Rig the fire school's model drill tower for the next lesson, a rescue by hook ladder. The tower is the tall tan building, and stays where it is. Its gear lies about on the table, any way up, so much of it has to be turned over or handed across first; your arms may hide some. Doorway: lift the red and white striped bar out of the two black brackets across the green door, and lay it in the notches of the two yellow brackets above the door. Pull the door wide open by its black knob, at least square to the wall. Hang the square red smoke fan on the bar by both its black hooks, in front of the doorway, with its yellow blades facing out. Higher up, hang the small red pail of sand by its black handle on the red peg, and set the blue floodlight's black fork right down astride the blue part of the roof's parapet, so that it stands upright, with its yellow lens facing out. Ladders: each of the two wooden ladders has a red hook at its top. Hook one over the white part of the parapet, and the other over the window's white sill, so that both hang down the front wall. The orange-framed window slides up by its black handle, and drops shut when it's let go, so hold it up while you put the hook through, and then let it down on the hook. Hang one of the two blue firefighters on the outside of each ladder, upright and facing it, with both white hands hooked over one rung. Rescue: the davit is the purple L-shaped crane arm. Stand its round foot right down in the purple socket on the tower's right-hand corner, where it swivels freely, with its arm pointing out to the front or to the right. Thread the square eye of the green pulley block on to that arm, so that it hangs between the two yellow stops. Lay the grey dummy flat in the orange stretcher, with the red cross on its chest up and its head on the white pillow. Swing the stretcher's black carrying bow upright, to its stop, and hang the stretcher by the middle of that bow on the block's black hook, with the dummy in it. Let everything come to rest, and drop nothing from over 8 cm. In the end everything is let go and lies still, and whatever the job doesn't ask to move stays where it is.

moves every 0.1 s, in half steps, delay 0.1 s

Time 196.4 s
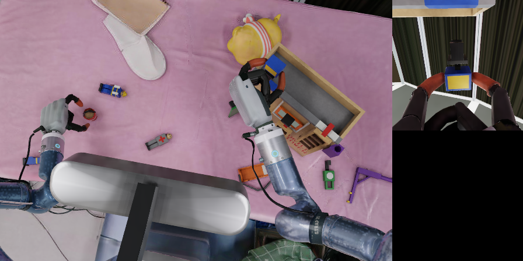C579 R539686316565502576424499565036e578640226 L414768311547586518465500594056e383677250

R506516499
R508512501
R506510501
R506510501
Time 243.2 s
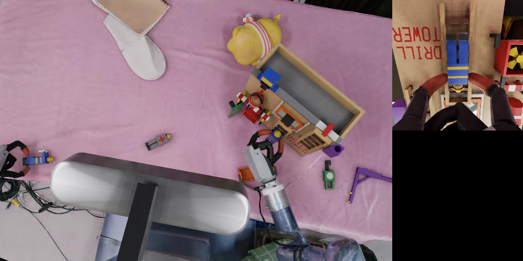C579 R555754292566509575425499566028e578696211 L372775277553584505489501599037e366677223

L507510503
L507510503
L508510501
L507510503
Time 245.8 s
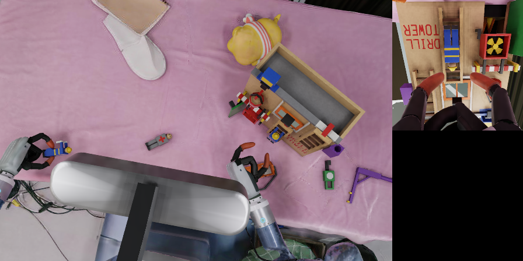C579 R542751281563509577422498563038e578698209 L396767282575565509489499599022e367678226

R466480490500492502500 L544490508501500486490
R451470489502490500500 L557486510503500481490
R438464485500486502500 L571484511502502479490
R459476489498490502500 L546490508502502487490
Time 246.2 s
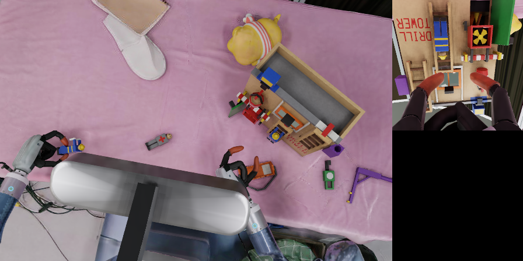C579 R533746278558509581419497558038e578697210 L407765284583555509489500599022e369681228

R462472493500492502505 L546488508501500486490
R451464491502490502505 L559484509501500482490
R441458489501486504500 L571482511500502480490
R460472493500490502500 L544488508500502488490
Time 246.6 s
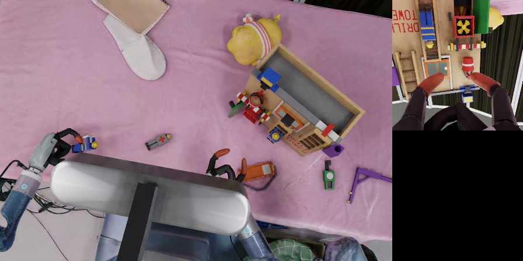C579 R525741276553509584416496553040e578695212 L416762285588547509490500599022e370683229

R462468495500490502505 L544486506499502486490
R454458494502488502505 L556482508499502482490
R446450494503486504500 L571480507498502480490
R463466497502490502500 L546486506498500488490
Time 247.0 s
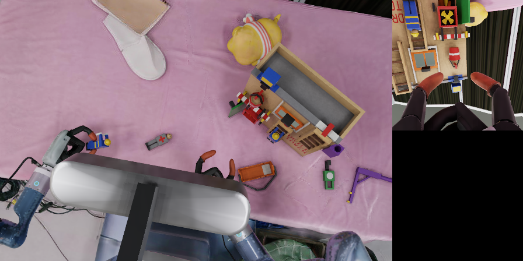C579 R514732274545509589411494545041e578692216 L429759286593535507492502600022e373685231

R465466498502490502500 L546486506498502488490
R459456497502486502500 L556480508499502482490
R453446497502484502500 L571476507498504478490
R471466499502490500500 L543486504498502488490
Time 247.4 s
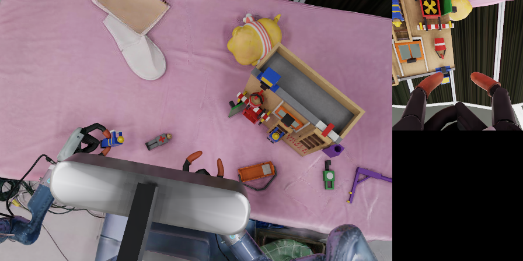C579 R506724273536508593407492537041e577688219 L439755287597525505493505600022e375687233

R477468510502490502505 L544484506498502488490
R473458519504486501505 L556478506495502485490
R468446522507482503500 L570470505496504480490
R480468514504488501500 L542484505498502488490
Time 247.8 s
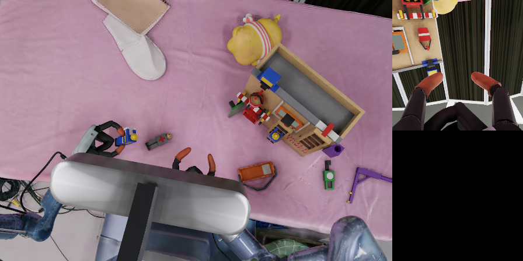C579 R500716275528507596405489528043e577682224 L450751288599515503496507600022e378689236

R498486523504496499500 L542482505496502489490
R507498535 L556476506495504483490
R513496546504498497500 L570468505496506480490
R509496529e495476515 L541482503498502488490
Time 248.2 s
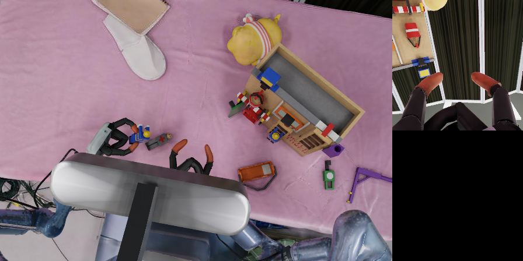C579 R499714281524507597404488524043e577677227 L461747289600504500499511599022e381691238

R504496511 L541480503496502489490
L554474506493504485490
L568466506492506481490
L541480503496504489490
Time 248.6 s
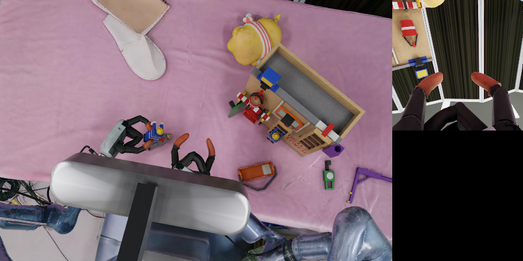C579 R500713283523505597403489523043e576675229 L471742290600494498503514599022e385692241

L541478503496504489490
L552470505493504483490
L566462504490506479490
L539478503494504489490
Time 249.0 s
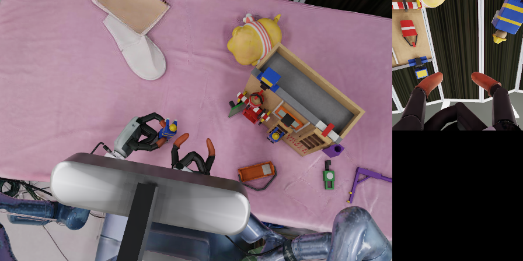C579 R500713283523505597403489523043e576675229 L480736291599484495507518598022e389693244

L539476503494504489490
L549470503491506485490
L557464500492506481490
L539476501494504487490e515508503
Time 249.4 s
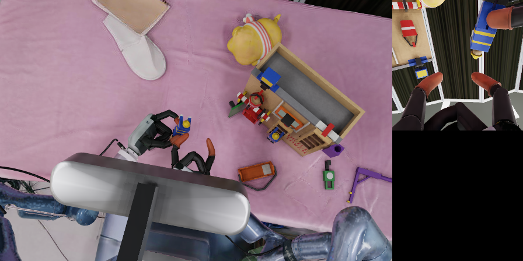C579 R500713283523505597403489523043e576675229 L490731291596474493513522597022e393694247

L529480503494504491490
L525480504494504491490
L526482499494504491490
L522484498495504493490
